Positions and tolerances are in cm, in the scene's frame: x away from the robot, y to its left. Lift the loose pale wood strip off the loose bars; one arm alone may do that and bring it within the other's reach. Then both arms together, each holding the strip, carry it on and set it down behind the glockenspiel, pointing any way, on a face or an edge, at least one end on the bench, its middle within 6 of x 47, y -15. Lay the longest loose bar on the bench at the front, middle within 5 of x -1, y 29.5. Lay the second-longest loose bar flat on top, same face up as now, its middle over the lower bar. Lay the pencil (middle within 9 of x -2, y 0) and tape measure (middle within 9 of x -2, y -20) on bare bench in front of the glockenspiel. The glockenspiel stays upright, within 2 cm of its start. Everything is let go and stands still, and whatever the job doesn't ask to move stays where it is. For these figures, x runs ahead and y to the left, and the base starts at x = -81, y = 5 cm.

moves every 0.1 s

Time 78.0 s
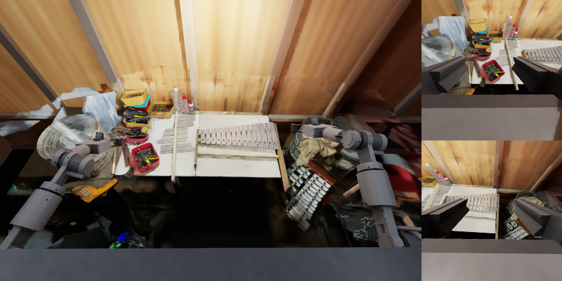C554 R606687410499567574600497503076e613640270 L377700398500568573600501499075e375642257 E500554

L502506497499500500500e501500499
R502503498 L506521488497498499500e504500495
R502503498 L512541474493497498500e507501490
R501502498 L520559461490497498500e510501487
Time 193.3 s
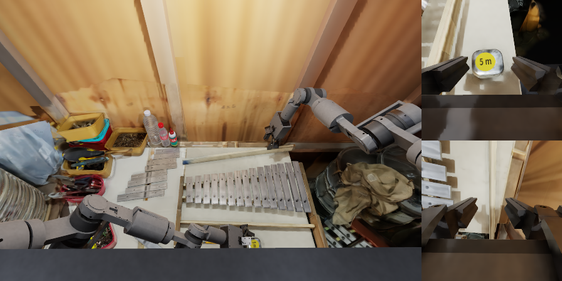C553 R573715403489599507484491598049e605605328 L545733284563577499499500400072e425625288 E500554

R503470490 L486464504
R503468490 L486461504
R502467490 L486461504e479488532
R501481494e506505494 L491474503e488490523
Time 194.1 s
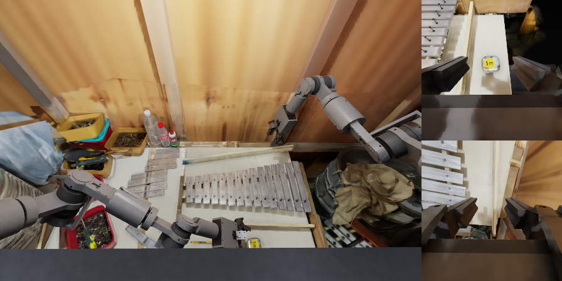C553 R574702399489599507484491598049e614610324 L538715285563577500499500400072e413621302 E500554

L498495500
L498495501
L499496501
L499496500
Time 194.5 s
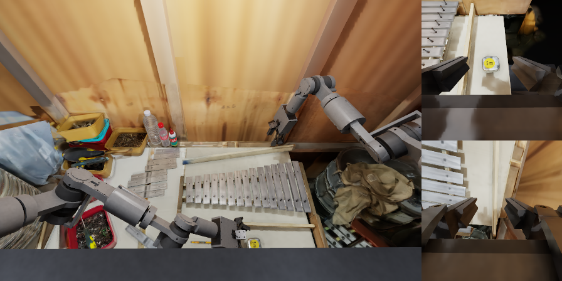C553 R574702399489599507484491598049e614610324 L538713285563577500499500400072e412621303 E500554

L499496500
L499496501
L499497500
L499497500
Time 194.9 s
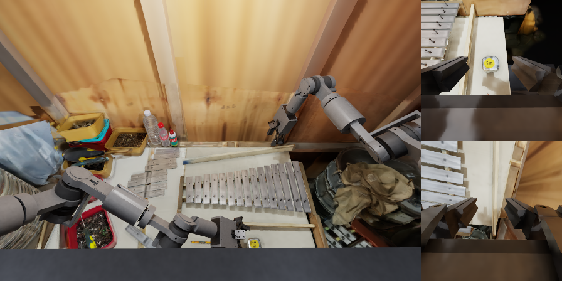C553 R574702399489599507484491598049e614610324 L537712285563577500499501400072e412620304 E500554

L499496500
L499496501
L499497501
L499497500
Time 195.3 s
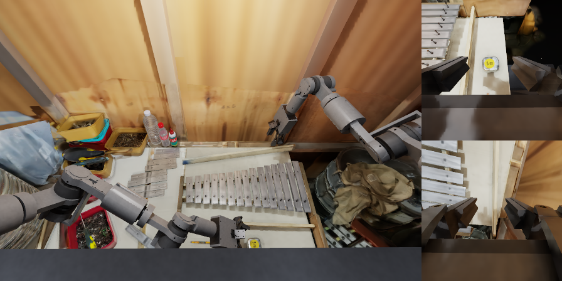C553 R574702399489599507484491598049e614610324 L537710285563577500499501400072e411620305 E500554

L499496500
L499497500
hold
hold
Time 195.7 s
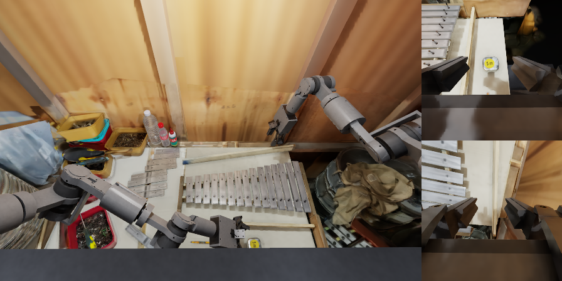C553 R574702399489599507484491598049e614610324 L537710285563577500499501400072e411620305 E500554

hold
hold
hold
hold
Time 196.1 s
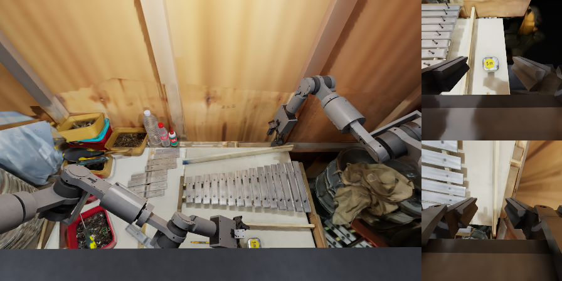C553 R574702399489599507484491598049e614610324 L537710285563577500499501400072e411620305 E500554

hold
hold
hold
hold
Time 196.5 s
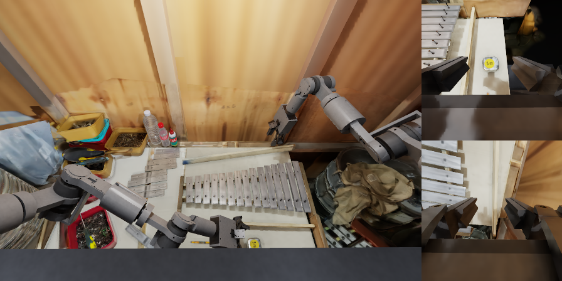C553 R574702399489599507484491598049e614610324 L537710285563577500499501400072e411620305 E500554

hold
hold
hold
hold
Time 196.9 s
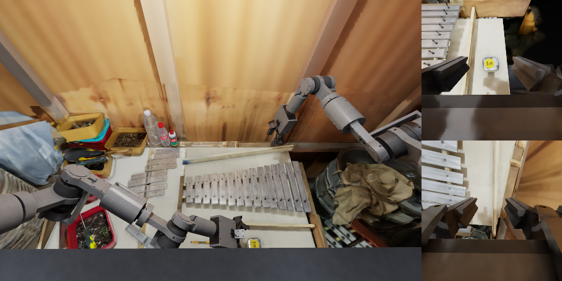C553 R574702399489599507484491598049e614610324 L537710285563577500499501400072e411620305 E500554

done
